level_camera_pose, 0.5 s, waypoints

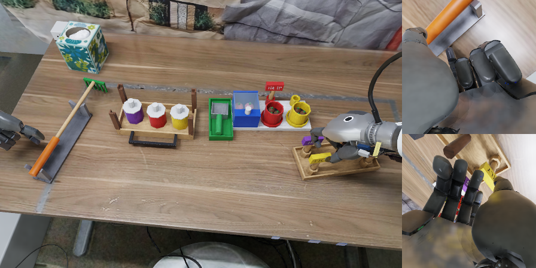R 313 669 375, -39 91 -12, -28 1 96, 30, tips -72 143 235, -73 185 233, -92 134 186, -105 129 162, -108 128 139. L -452 708 435, 68 65 -35, -62 76 19, 39, tips -74 136 220, -73 188 220, -36 153 135, -15 153 131, 1 157 123. Camera 786, 0 84 54, 100 0 0
R578667344461591488472501596030t500500500i500500500m500500500r500500500l500500500 L387677359568565465438576519039t500500500i500500500m500500500r500500500l500500500

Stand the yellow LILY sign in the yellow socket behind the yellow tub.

R578675344461591488471500596030 L387677359568565465438576519042
